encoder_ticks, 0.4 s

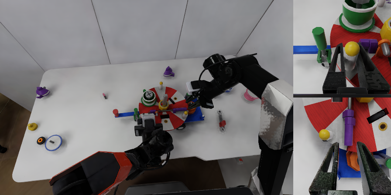R joints 14 122 -112 70 34 -76, 349 -142 138, -2 54 -84, 100 5 0, 22. L joints -60 118 -47 -43 59 -25, 322 37 104, 96 2 -27, 2 -100 0, 14. Camera 73 61 688, 51 -5 -86, -9 -100 0
2211,3431,779,2840,2434,1187,22,1364,3389,1511,1558,2717,1768,14

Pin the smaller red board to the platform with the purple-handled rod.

2210,3431,779,2838,2432,1187,23,1363,3389,1511,1557,2717,1769,29
